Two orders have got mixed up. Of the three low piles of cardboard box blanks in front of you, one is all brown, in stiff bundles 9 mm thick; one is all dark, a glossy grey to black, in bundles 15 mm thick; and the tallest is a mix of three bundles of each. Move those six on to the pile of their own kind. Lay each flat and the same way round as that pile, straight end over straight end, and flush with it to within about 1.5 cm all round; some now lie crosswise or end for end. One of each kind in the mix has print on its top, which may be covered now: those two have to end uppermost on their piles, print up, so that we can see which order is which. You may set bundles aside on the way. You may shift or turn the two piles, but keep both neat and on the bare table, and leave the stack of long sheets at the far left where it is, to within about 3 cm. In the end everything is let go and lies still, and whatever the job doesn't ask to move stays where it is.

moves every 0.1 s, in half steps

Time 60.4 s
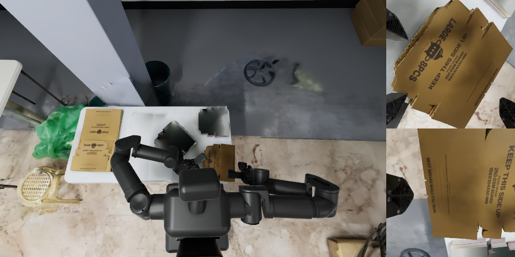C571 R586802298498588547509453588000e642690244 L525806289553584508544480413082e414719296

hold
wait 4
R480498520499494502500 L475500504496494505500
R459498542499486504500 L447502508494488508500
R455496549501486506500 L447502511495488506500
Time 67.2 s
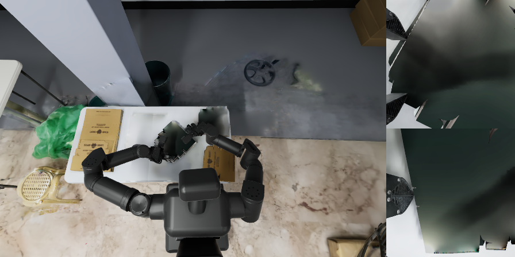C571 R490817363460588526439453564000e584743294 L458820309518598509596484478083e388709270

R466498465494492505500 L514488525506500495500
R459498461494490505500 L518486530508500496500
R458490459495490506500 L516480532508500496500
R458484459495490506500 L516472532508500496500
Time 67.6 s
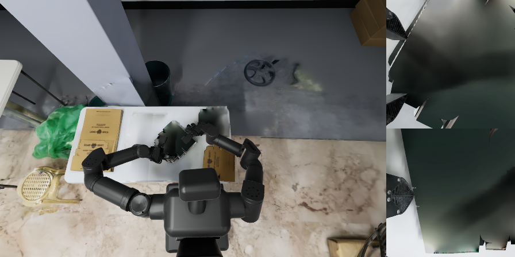C571 R490817363460588526439453564000e584743294 L458819309519598509596484478084e388708270

R462478465495492506500 L514470528508500496500
R467478471496492505500 L513470527508500496500
R470480473496492505500 L513472527505500496500
R472484474496494505500 L512476524505500496500
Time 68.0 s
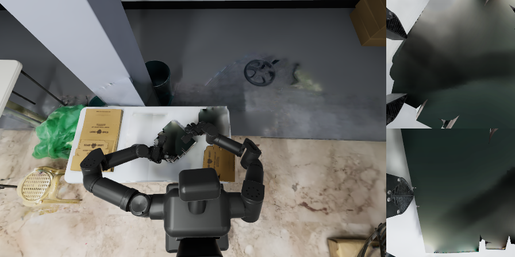C571 R490814363460588526438453564000e585742294 L458817309519598509596483478084e387707269

R473480476496494505500 L510472524507500498500
R475474477496494505500 L509468521507500498500
R477480478496494505500 L511474523507500498500
R475488477498494503500 L511482523
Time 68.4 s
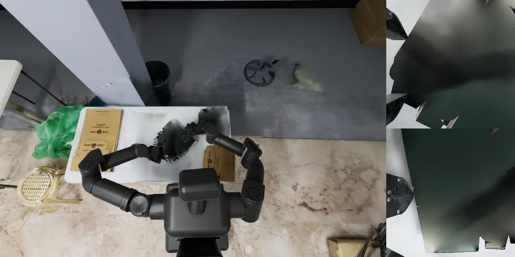C571 R490812363460588526439453564000e586742295 L458815309519598510596484478084e387707268

R475494477498494503500 L510486520
R475494477498494503500 L512486521
R475496477496494505500 L510486520
R475494477496494505500 L510486520
R475494477498494503500 L510488520
R475496477498494503500 L512488521
R475496477498494503500 L512488521
R475496477496494505500 L512488521
R475496477496494505500 L510488520
R475496477498494503500 L510488520
R473494476498494503500 L510488520
R480494473496494505500 L521486533506502495500
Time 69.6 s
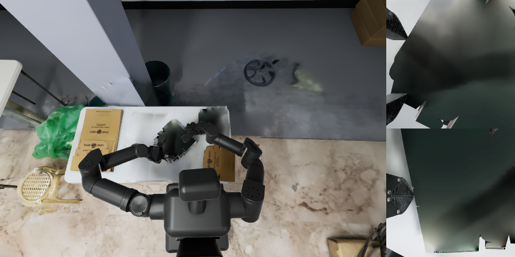C571 R490811363461588526439454564000e586742295 L459814309519598510596484478084e387707269

R484494471495496506500 L531482542509506494500
R511496478495502506500 L549480558513512492500
R529496481495508506500 L563478570517516490500
R512496477495504506500 L551478562514510491500
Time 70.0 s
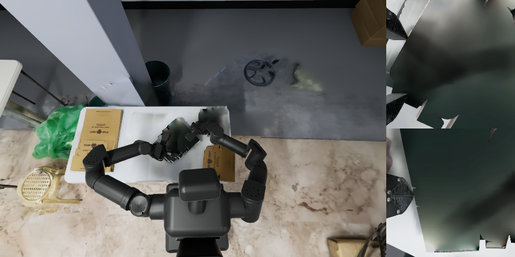C571 R500811366463588530444454569000e592742292 L465814315522597512594482470084e390707274

R506496475494502508500 L551478559513510492500
R515494479494504508500 L559480565514514491500
R526496484495506506500 L567476568515516489500
R522496484497506508500 L567476568514514488500
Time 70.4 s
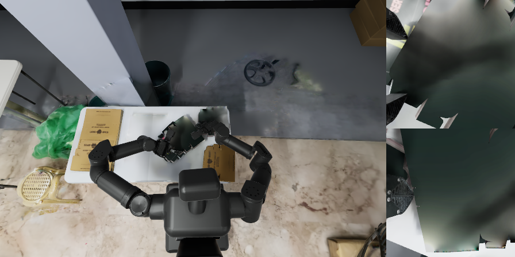C571 R512811369466588533451453574000e598741289 L472815322526595514590481461084e395708281

R523496485497508508500 L571476569514516488500
R521496485494508508500 L569474568514516488500
R519496487494506508500 L572474567514516488500
R521494488497508508500 L575474570514516488500
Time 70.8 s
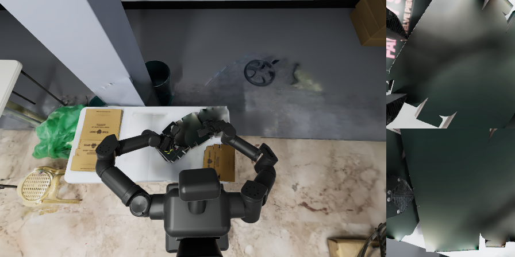C571 R526811373470588537460453579000e604740286 L481815331532593516584480450084e401709288

R521496488497508508500e519508477 L578472567512516487500
R517496487496506509500 L579472565512516484500
R520496490497508508500 L583470566512516484500
R518496493497508508500 L583470563512516484500
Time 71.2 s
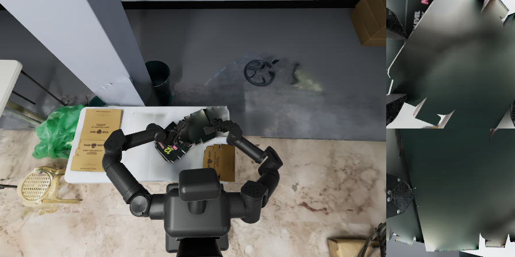C571 R541811376475588541470453583000e610740282 L491814341539591516577478441085e408709294

R515496493496508509500 L586472562511518485500
R518496496496508509500 L590472563510518483500
R517498497497508508500 L594470558510518483500
R514496498497508508500 L595470557509518481507
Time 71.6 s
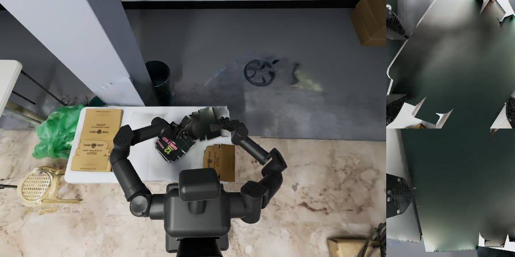C571 R554811380480588543481453586000e613738279 L500814351545588515569477431085e418710301

R516496499499510509500 L599470555509518481500
R512496501499508509500 L597468554509516481500
R510502500497508508500 L598472549507518480500
R512502504499508509500 L601476549507520480500
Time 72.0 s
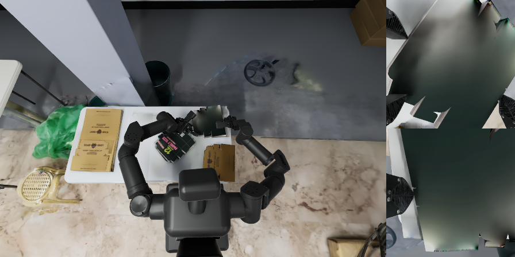C571 R568811383486588546492452588000e616737277 L511814361552584513560475424085e429712305

R503502502499506509500 L595478540506518482500
R488502499499502509500e494514495 L587480526503514485500
R478502499499500509500e491514496 L579482521503512485500
R472502497499498509500 L569482513502512487500
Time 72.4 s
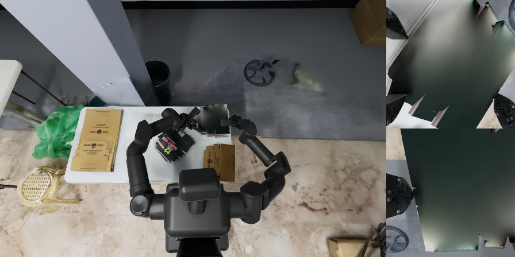C571 R577811385490587547499452588000e616738276 L519814369556582511553474419086e439714308

R467500498499498509500 L559482508501510488500
R461508496499496509500 L549492501500506490500
R458520494500494507500 L541504495501506491500
R459522492500492507500 L531510491500504493500
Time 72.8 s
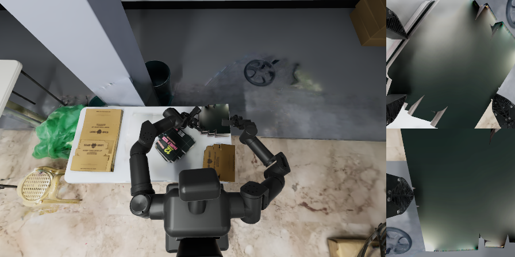C571 R579814386490587548502452588000e616738276 L520817371558581511552474418086e443716308

R466518492498494506500 L524508490499504494500
R476512495498496503500 L518502493500502497500
R484508495499498502500 L510502497
R494500498 L502500497500502500500e498510496
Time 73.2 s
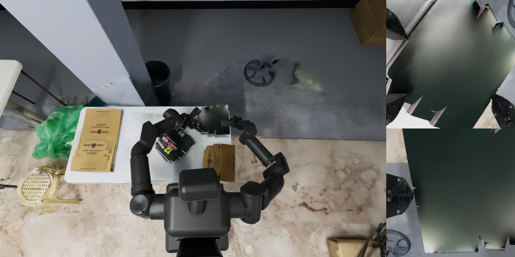C571 R579817385490588547501453588000e615739276 L520819370557581511551475418084e443718308

R500496500501500498500 L496498499499500502500
R507488500 L492488497499498502500
R513482499501500496500 L487484498499500504500
R519456501499500494500 L484458501499500504500
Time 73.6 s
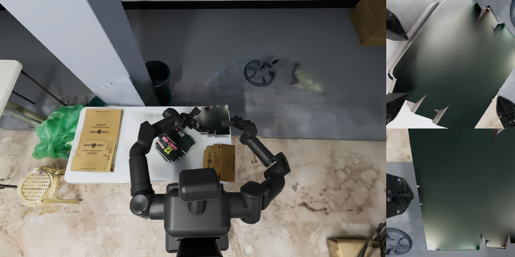C571 R580814385492588546500453588000e617738276 L518817369555583510552475418082e441717308

R516434502499500494500 L486436502499500504514
R511452505 L492452504
R505482504 L499480504502500501496
L500500497499500502490
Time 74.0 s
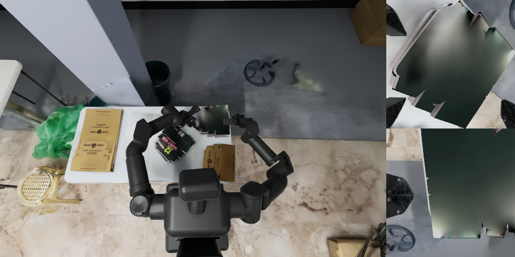C571 R582807385493588547499453588000e619735276 L517810370554584510553476418090e438712308

L500500497500500500489
hold
hold
hold
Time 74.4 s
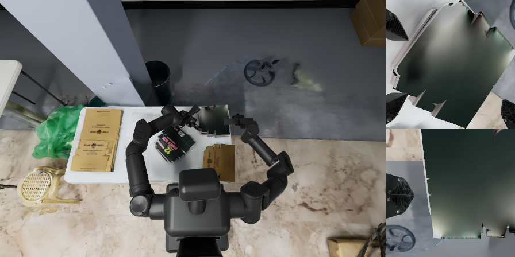C571 R582807385493588547499453588000e619735276 L516810370554584510553476418082e437711308

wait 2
R480496497500494500500 L479500482498494503500
R460490493500486500500 L457502461497488508500
R456490495502486501500 L453502459497490508500
R456492495503486500500 L459498455496492505500
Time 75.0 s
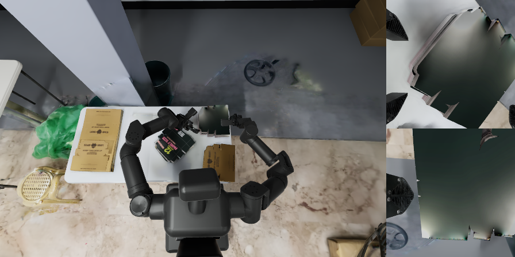C571 R576806384490588546493453588000e618735276 L509810363549586513559477423082e429710306

R450494493501484498500 L454498451496488505500
R443494493500484500500 L449500448495486506500
R442494495500484500500 L453500446495488506500
R440494494500482500500 L453500446495488506500
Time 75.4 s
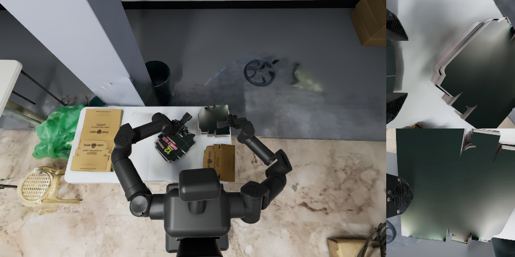C571 R566805382486588545483453587000e617735278 L499810353544589515568479430082e417709300

R440494494500482500500 L452502447495486506500
R438496494502484501500 L453502446495486506500
R431498492502482501500 L454504441492486507500
R433498490499482502500 L455504443492486507500
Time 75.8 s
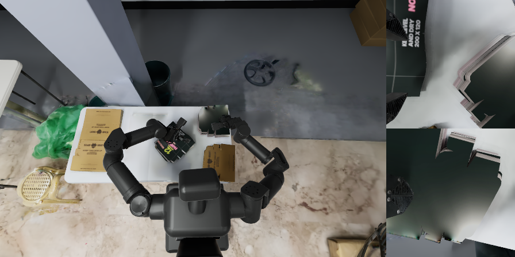C571 R553804380480588543473453584000e614736280 L489810343537591516576480438082e408709294

R431498489500482500500 L455504443492486507500
R427500491500482500500 L455506440492486507500
R425502487500482500500 L457506444494486505500
R428500490502482501500 L460506443494486505500
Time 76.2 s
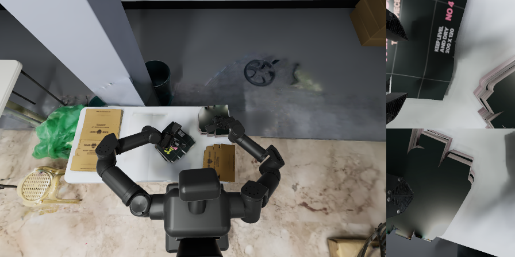C571 R539805378475588540462453580000e609738284 L480811333531594516583482448082e400708287

R428502487500482500500 L460506446492486507500
R429502488500484500500e466518512 L464506447491486506500
R426502486500484500500e465518511 L465504452492486504500
R426506483499484502500 L465504452492486504500
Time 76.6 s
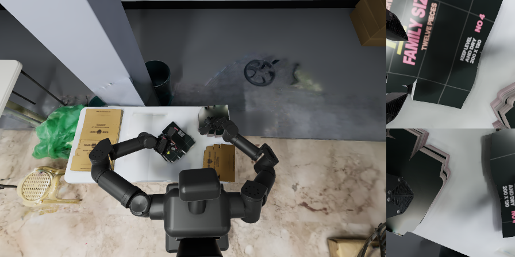C571 R525805375470588536453453575000e603741286 L472811323525596514589483458082e394708280

R430506484500484500500 L467504454494486505500
R431506482500484500500 L469506455494488505500
R428506480500482500500 L470506456492488504500
R430506481500484500500 L471504459492486504500
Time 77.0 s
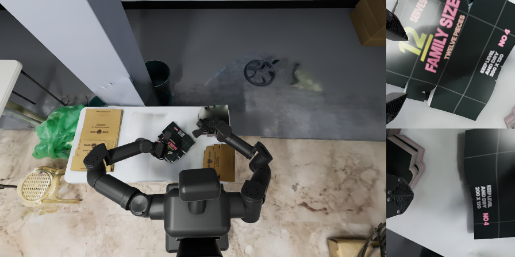C571 R511807371466588533445453569000e597742289 L466811316521597513593484467082e390708274

R431506482500486500500 L471504462492486504500
R437508481500486500500 L474506464492488504500
R446506483500488500500 L478504469493490502500
R457504488500490500500 L482504474494492501500
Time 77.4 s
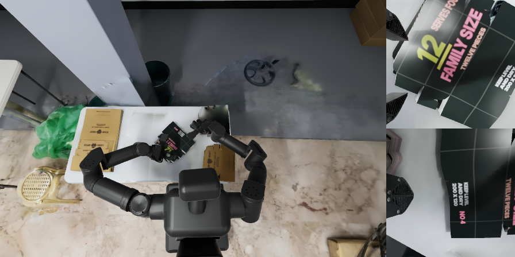C571 R500808367463588529439454565000e591743292 L461812310518598510596485476082e387707269

R475502494502494501500 L489504485
R481502496503496500500 L492504487497496500500
R479504495501494498500 L491502486
R474504491 L489502485496496502500
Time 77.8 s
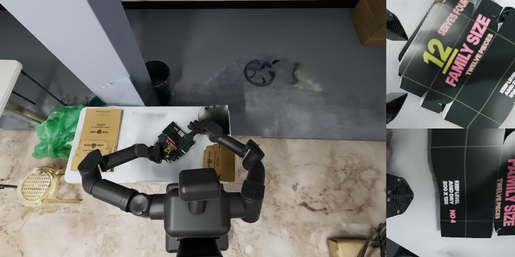C571 R496809366463588528437453562000e588743293 L459812308517598509596485478082e386707267

R481502496500496500500 L492504487
R485504497 L495504489
R487502498 L494502491497498500500
R487500498502496501500 L494502491
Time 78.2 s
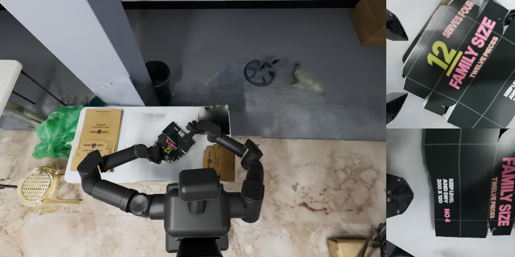C571 R493809365462588527436453561000e586743293 L458812306516598508597485480082e386707266

R488502499 L494502491499498502500
R491502499 L494502491
R488500496 L496502492497498500500
R491500499 L496504495
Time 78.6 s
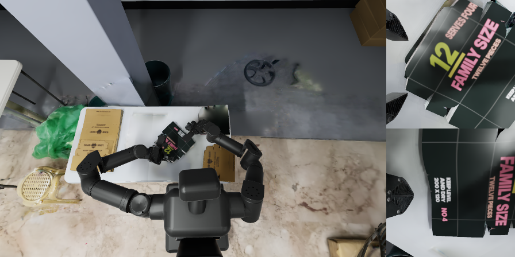C571 R491810365462588528435453560000e585744293 L457812306516598507597486481082e386707265

R494500498 L497504498
L498504496
L498502496
L498502496
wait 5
R504522495 L503524500503502500500
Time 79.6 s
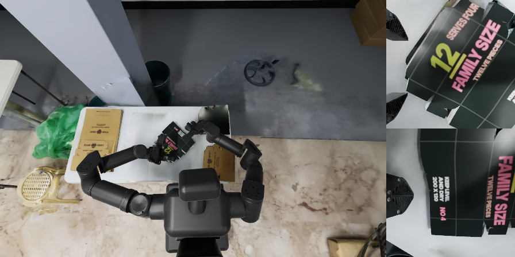C571 R491810365461588528435452560000e585744293 L457813305516599507597486481082e386707265

R507542490497502500500 L506546499
R507548490 L505546494
R502536497 L502536497
R500524497 L502524501
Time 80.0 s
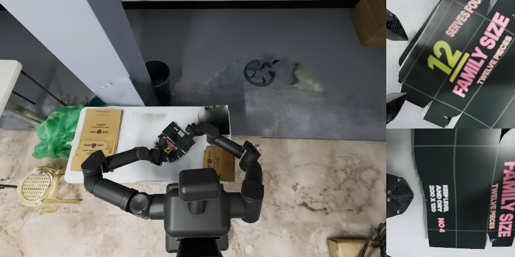C571 R491818364461588527436453561000e584746292 L457821305516598507597486481082e387710267

R500520497 L503518502
R495514494498500503500 L507512508502502497500
R493508490 L510508510
R491506489495500504500 L511504513505500496500
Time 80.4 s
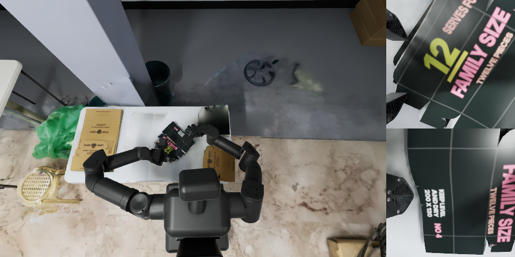C571 R490821362460588526437453562000e583747291 L458823306517598509597485480082e388711269

R488502489495500504500 L512502514505500496500
R488500489 L510498510
R487500488498498503500 L511494513504500498500
R480498480498494503500 L513492519505500496500
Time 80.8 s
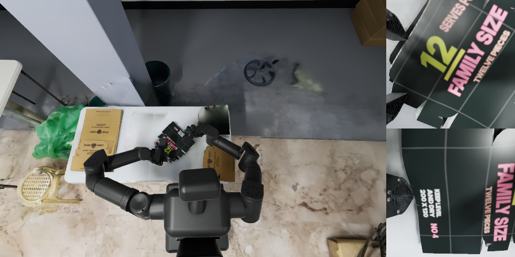C571 R490821361459588525437453562000e583747291 L459824307518598509597484480082e388712269

R474498474496494505500 L517488525506500495500
R468498469495492504500 L518486530508500496500
R463496463494492505500 L520484534509500494500
R460488463495490506500 L521476535509500494500
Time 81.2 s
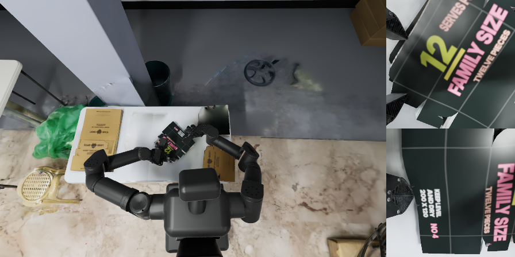C571 R490821361459588525437454562000e583747291 L459824307518598509597484480084e388712269

R460482463495490506500 L520470537509500494500
R465472470496492505500 L516462532508500496500
R473464480498494506500 L514458528508500496500
R476462482498494506500 L514456528508500496500
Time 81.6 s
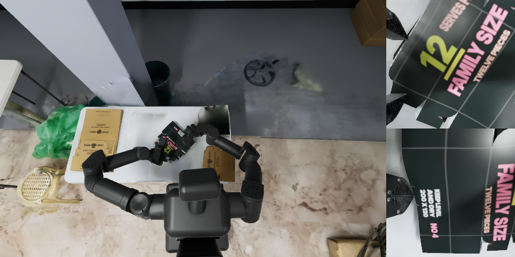C571 R489817361459588524437453562000e584746291 L459820306518598509597484480084e387710268

R479466482498496503500 L514460525507500498500
R476476482498496503500 L513470527507500498500
R474486481498494506500 L513480527508500496500
R475492480498494506500 L512484524508500496500
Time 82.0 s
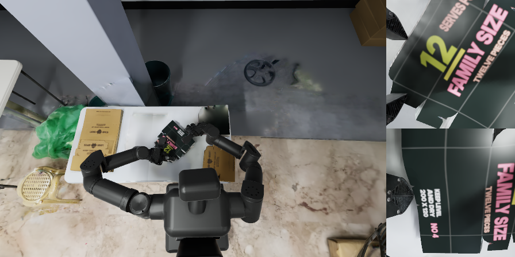C571 R489815361459588525437453563000e584746292 L459818307518598510597484480084e387709267

R477492481498494503500 L512484524507500498500
R477492481498494503500 L514484525507500498500
R477492481498494503500 L514486525505500496500
R475492480498494503500 L515486523505500496500
